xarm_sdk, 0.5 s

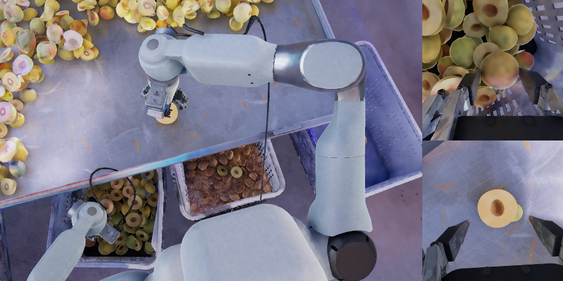R 486 62 485, 5 9 -99, 46 88 11, 85. L 224 414 136, -1 20 -98, -65 74 15, 54. Camera 84 31 1438, 26 -7 -96, -26 -96 0
right.set_servo_cartesian([486.1, 61.7, 484.7, 173.9, 0.2, 152.2])
right.set_gripper_position(713)
left.set_servo_cartesian([224.4, 413.7, 135.7, 171.1, 7.2, -139.6])
left.set_gripper_position(450)

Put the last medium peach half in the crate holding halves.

right.set_servo_cartesian([486.1, 61.9, 484.7, 174.0, 0.1, 152.2])
right.set_gripper_position(718)
left.set_servo_cartesian([224.5, 414.1, 123.4, 171.0, 7.2, -139.6])
left.set_gripper_position(424)
